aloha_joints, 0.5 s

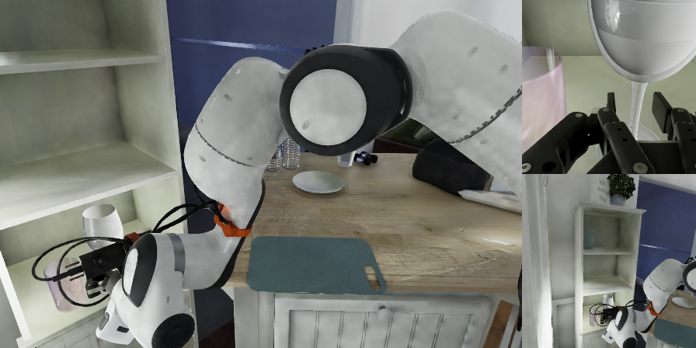R joints 22 56 3 -93 -140 126 -22, 770 230 -11, 96 -14 -22, -15 -99 1, 40. Camera 87 479 496, 61 -68 -40, -74 -67 0
[0.377, 0.983, 0.050, -1.615, -2.442, 2.194, -0.381, 0.45]

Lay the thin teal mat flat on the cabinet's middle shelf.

[0.448, 0.797, 0.075, -1.937, -2.392, 2.037, -0.307, 0.45]
